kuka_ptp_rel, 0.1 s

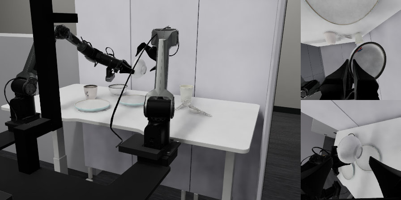R joints 18 123 -110 48 54 -9, 488 -16 225, 34 74 -59, 24 -67 -70, 100. L joints -9 122 -83 -87 56 -50, 463 44 174, 28 -89 -36, 95 23 19, 11. Camera -818 -645 426, 88 40 -27, 42 -91 1

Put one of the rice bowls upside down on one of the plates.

R: PTP_REL {A1 0.03, A2 0.02, A3 -0.12, A4 -0.05, A5 0.01, A6 0.09}
L: PTP_REL {A1 0.03, A2 0.09, A3 -0.04, A4 -0.01, A5 0.16, A6 0.01}
L: GRIP(0.0)
